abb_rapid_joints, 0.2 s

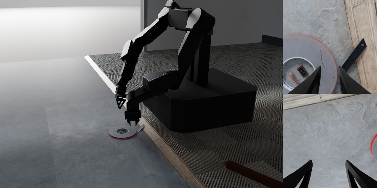R joints -42 26 90 -73 77 53 -24, 386 -176 95, 13 -2 -99, 17 99 0, 61. L joints 29 -4 -44 41 -35 -62 -6, 357 37 43, -11 -33 -94, -97 23 3, 31. Camera 900 1687 883, -32 -88 -34, -94 34 0
T_ROB_R: MoveAbsJ [-41.9,26.0,90.2,-73.3,76.8,53.0,-23.8], vmax, fine, tool0;
T_ROB_R: g_MoveTo 60.9;
T_ROB_L: MoveAbsJ [29.4,-3.7,-44.0,40.8,-35.2,-61.7,-5.6], vmax, fine, tool0;
T_ROB_L: g_MoveTo 30.9;

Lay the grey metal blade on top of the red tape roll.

T_ROB_R: g_MoveTo 60.7;
T_ROB_L: MoveAbsJ [31.2,-6.2,-58.5,48.3,-42.9,-64.6,3.0], vmax, fine, tool0;
T_ROB_L: g_MoveTo 40.1;
